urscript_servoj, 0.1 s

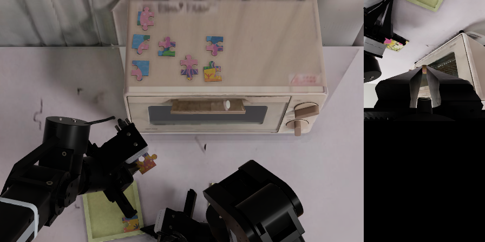R joints 32 146 37 84 -41 -18, 272 61 12, 23 91 -34, -97 24 0, 0. L joints -17 93 50 -14 25 37, 344 77 162, 34 -55 -76, 85 52 0, 7. Camera 7 3 1112, 41 -1 -91, -3 -100 0
servoj([0.5533, 2.5536, 0.6523, 1.4641, -0.7092, -0.3197]) # right
rq_move(255) # right
servoj([-0.3015, 1.6162, 0.8719, -0.2412, 0.4423, 0.6498]) # left
rq_move(233) # left

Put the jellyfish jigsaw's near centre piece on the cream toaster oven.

servoj([-0.4201, 1.6030, 1.0342, -0.3072, 0.2375, 0.3419]) # left
rq_move(255) # left
